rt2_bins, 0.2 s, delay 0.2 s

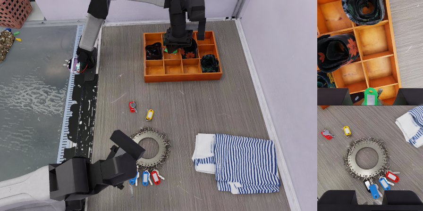R 191 -231 139, 37 42 -83, 75 -67 -1, 10. L 381 257 127, 13 -6 -99, -25 -97 3, 19. Camera 291 -361 832, 3 45 -89, 100 -7 0

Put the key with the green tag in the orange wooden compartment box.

0 128 128 128 128 128 128 215 130 134 128 128 128 136 255
